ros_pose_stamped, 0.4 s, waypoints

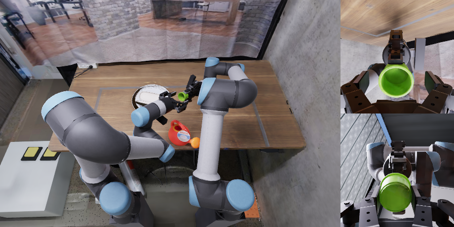R 492 -59 239, -66 65 38, -26 27 -93, 39. L 470 -33 248, 66 -65 -38, 71 71 0, 75. Camera -173 30 1054, 56 -1 -83, -2 -100 -1
right_pose: {position: {x: 0.4923, y: -0.0589, z: 0.2387}, orientation: {x: -0.514, y: -0.217, z: 0.318, w: 0.766}}
right_gripper: {position: 0.0385}
left_pose: {position: {x: 0.4696, y: -0.0330, z: 0.2477}, orientation: {x: 0.316, y: 0.767, z: -0.213, w: 0.516}}
left_gripper: {position: 0.0750}

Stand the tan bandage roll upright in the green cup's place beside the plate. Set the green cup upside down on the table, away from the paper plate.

right_pose: {position: {x: 0.5032, y: -0.1304, z: 0.2013}, orientation: {x: -0.666, y: -0.278, z: 0.267, w: 0.638}}
right_gripper: {position: 0.0000}
left_pose: {position: {x: 0.4343, y: 0.0491, z: 0.3044}, orientation: {x: 0.316, y: 0.766, z: -0.214, w: 0.517}}
left_gripper: {position: 0.0752}
